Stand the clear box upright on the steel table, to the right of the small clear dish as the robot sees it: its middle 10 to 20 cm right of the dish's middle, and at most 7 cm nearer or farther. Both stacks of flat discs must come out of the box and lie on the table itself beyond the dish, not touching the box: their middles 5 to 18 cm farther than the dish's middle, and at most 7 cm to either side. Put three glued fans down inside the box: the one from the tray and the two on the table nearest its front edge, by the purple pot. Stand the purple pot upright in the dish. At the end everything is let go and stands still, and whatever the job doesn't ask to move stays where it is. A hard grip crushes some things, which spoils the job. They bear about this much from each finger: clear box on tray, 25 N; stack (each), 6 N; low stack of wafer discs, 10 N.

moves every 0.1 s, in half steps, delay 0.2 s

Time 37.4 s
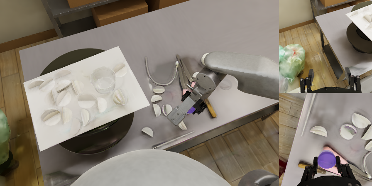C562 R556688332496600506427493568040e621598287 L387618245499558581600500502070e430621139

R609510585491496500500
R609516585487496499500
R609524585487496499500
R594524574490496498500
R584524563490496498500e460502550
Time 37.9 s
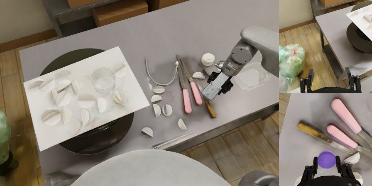C562 R584692353495600500423496564040e623601285 L387618245499558581600500502070e430621139

R557518545494496499500e470510539
R539518530496498498500
R516508514
R499500506
R495498502
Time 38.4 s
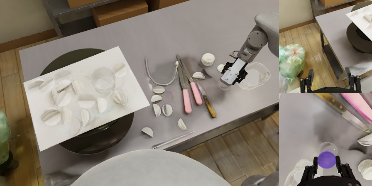C562 R598696363496600495421500562040e617600293 L387618245499558581600500502070e430621139

R495498502
R495498502
R495498502
R497500503
hold
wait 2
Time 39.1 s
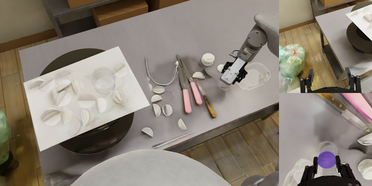C562 R598696363496600494421501562040e616600294 L387618245499558581600500502070e430621139

hold
R500514504
R501530507
R504540502
R507544499
R505536498
R504528495
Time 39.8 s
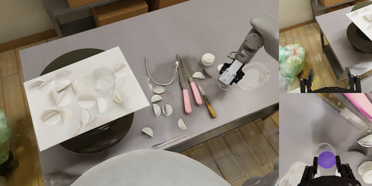C562 R597701365495600495421499562040e614602296 L387618245499558581600500502070e430621139

R504514495498500499514
R505506498498500499508
hold
hold
hold
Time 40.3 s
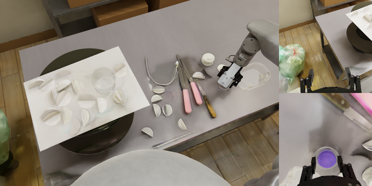C562 R598705365495600495421500562048e612603298 L387618245499558581600500502070e430621139

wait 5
R501482498
R499462497
R483440490502506501514
R466428478502510501514
R436438456502516505510
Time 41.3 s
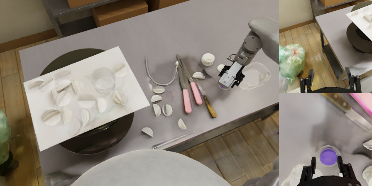C562 R598701363497600493422502562050e614602296 L387618245499558581600500502070e430621139

R416454439502522505500
R407468424500522504500
R404476420502520505500
R403490418500522504500
R403502418500524504500
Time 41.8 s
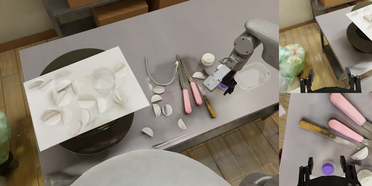C562 R581690348495600493434501575061e622600287 L387618245499558581600500502070e430621139

R407514419500524504500
R411522419498524504500
R423526427497520503500
R436526437497516501500
R457520455500510500500
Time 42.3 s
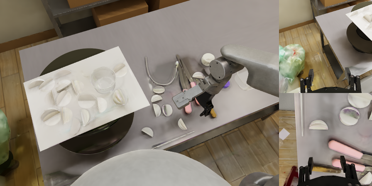C562 R557693328490599495454500589061e624602284 L387618245499558581600500502070e430621139

R471514467500506500500
R485506485
R495500496
hold
hold
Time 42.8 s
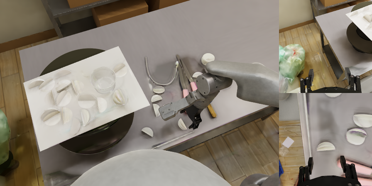C562 R549697319489599495461500592061e622601287 L387618245499558581600500502070e430621139

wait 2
R499518502
R499536502500498500500
R500548496
R499550493
R499542493
R501532494
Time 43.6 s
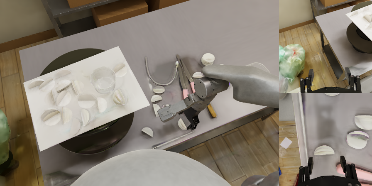C562 R548703320488599496460499592061e620602290 L387618245499558581600500502070e430621139

R502516496498500499495
R501506498498500499495
R500502500500500500495
R501502498500500500495e503508497
R501502498500500500495
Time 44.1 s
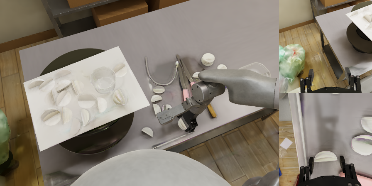C562 R548708319489599495460500592057e618603292 L387618245499558581600500502070e430621139

R501502498498500499495
R500500500500500500495
R499500502500500500495
R500500500500500500495
hold
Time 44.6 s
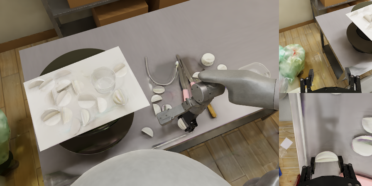C562 R548709319489599495460500592050e618603292 L387618245499558581600500502070e430621139

hold
hold
R500500500500500500509
hold
hold
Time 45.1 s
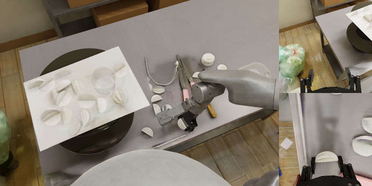C562 R548709319489599495460500592049e618604292 L387618245499558581600500502070e430621139

hold
R504478502
R505456502
R509424515
R516404523
R542420554504524502500
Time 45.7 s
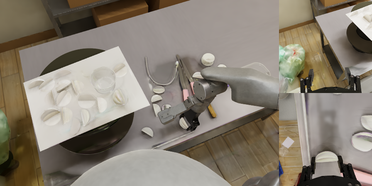C562 R549703319490599493460502592050e620603289 L387618245499558581600500502070e430621139

R564444579505546502500
R584462592504558502500
R591468595501558503500
R598476594501556503500
R601482593502554501500
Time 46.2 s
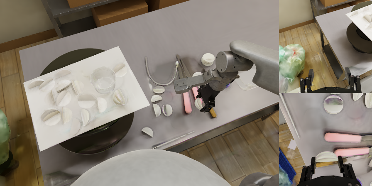C562 R564688334489599498490501600050e626603280 L387618245499558581600500502070e430621139

R602494585500554500500
R601500578500554500500
R601508569501556498500
R600512562501558498500
R603518559500556500500
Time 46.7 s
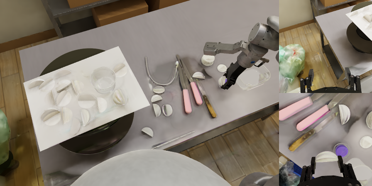C562 R590686356488599504539501592050e626603280 L387618245499558581600500502070e430621139

R608522559500556500500
R598524550499550497500
R588524543499544497500
R561520531499530497500
R544514519499520497500
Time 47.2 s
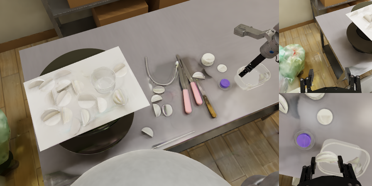C562 R617691371491599510581501559050e622603287 L387618245499558581600500502070e430621139

R517508510500508500500
R507502505
R497500503
R497500503
hold
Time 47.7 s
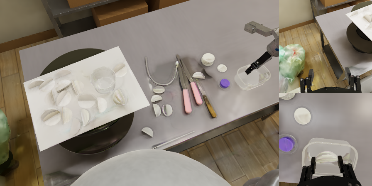C562 R623693373493599510585500552050e619603291 L387618245499558581600500502070e430621139

R497500503
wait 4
R500516500
R501532498
R502544495
R502550495
